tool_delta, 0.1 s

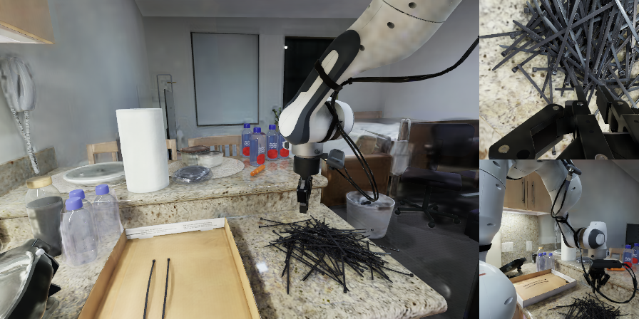R 193 327 661, 0 100 -1, -42 -1 -91, 18. Camera 426, 0 25 97, 100 2 0

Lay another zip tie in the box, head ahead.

R505477512501500517501
